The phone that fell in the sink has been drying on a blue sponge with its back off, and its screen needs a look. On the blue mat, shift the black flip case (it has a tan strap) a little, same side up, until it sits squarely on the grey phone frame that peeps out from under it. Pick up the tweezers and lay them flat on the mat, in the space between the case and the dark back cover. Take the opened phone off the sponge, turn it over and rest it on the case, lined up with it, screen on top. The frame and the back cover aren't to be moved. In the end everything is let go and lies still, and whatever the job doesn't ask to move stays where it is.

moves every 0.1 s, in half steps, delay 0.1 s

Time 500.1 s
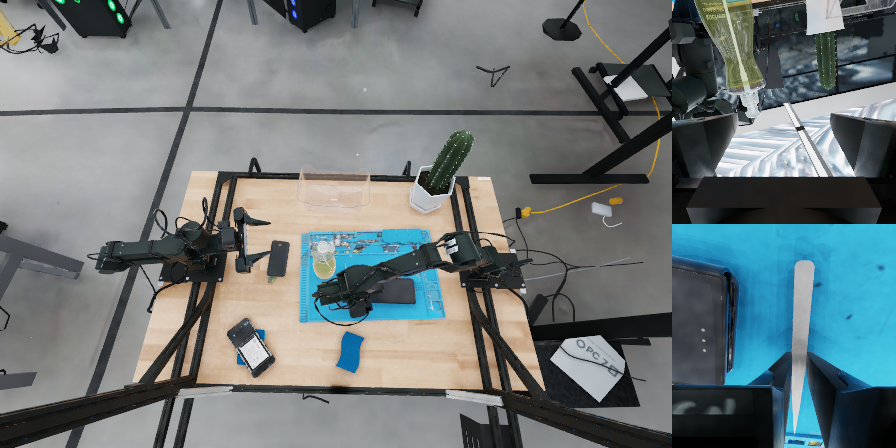C566 R514730294499598520402503483009 L457685324599499513487482597080

R500508500
R500504500500500500514
R500500500500502500512
R498500499499500502510
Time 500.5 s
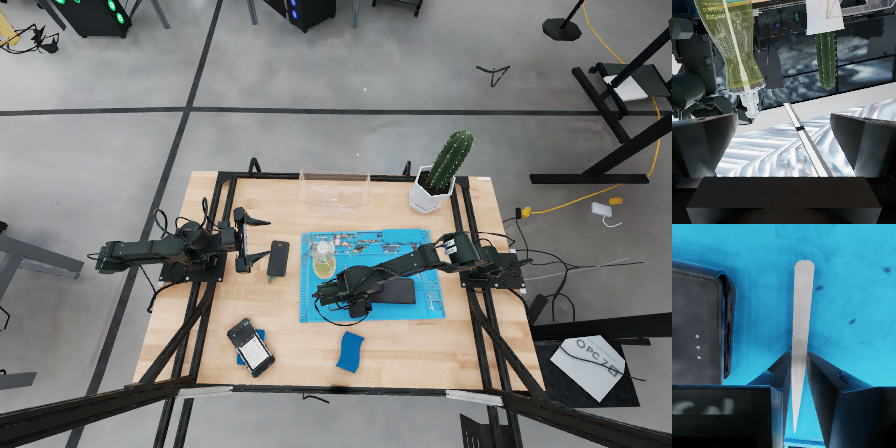C566 R514731294499598520402503483014 L457685324599499513487482597080

hold
hold
hold
hold
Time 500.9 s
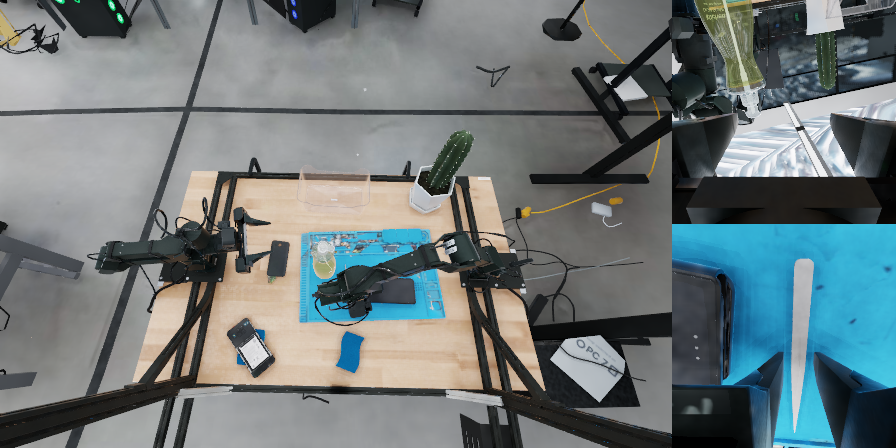C566 R514731294499598520402502483020 L457685324599499513487482597080

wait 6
R502472494500502500530 L496508483505504509500
R504442485499504502530 L491514467509506518500
R504444485497502503520 L490512471507504516500
R506456474487510510500 L487518463510506522500
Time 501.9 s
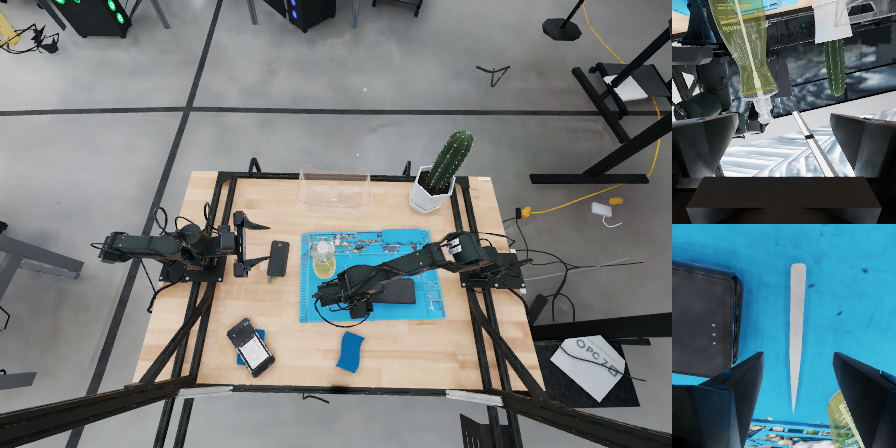C566 R515724293498598520401501483048 L456687319599506510491478597080

R506460458479516516500 L483522449512510529500
R507454451475520521500 L480526439516512534500
R506456453474520522500 L482528441516512534500
R506460458472522521500 L482526441516512534500
